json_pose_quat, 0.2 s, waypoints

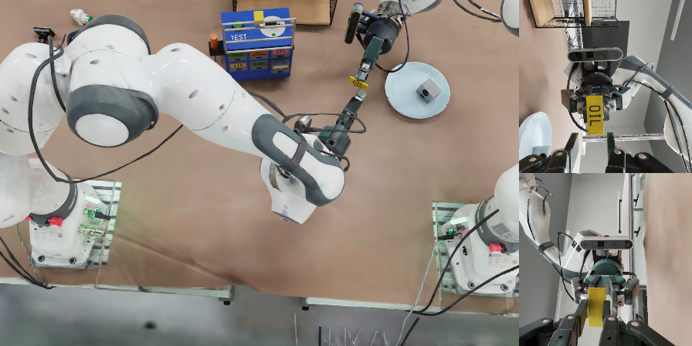R 321 -196 181, -92 39 1, -1 0 -100, 19. L 269 -193 180, 88 -48 1, -1 0 100, 29. Camera -250 19 1061, 34 2 -94, 6 -100 0
{"right": {"position": [0.321, -0.196, 0.181], "rotation": [0.591, -0.589, -0.388, 0.391], "gripper": 0.019}, "left": {"position": [0.269, -0.193, 0.180], "rotation": [0.609, 0.607, 0.358, 0.363], "gripper": 0.029}}

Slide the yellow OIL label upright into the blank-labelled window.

{"right": {"position": [0.322, -0.195, 0.182], "rotation": [0.588, -0.589, -0.391, 0.393], "gripper": 0.000}, "left": {"gripper": 0.030}}
